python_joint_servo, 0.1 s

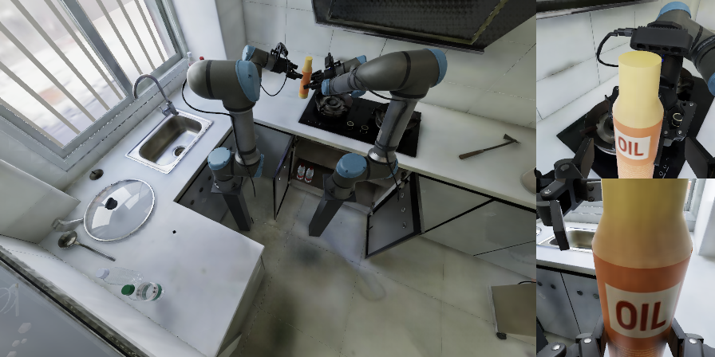R joints -79 -105 -114 -24 150 -60, 534 -98 249, 6 90 -42, 100 -7 0, 57. L joints -90 -94 -117 -26 33 53, 523 -59 324, 27 -86 -43, -95 -30 0, 87. Camera -562 7 977, 52 7 -85, 8 -100 -3
right.servo_j([-1.375, -1.841, -1.996, -0.411, 2.618, -1.043])
right.gripper.move(0.057)
left.servo_j([-1.578, -1.642, -2.037, -0.456, 0.570, 0.917])
left.gripper.move(0.087)

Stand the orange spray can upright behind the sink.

right.gripper.move(0.017)
left.servo_j([-1.670, -1.744, -1.987, -0.289, 0.619, 0.777])
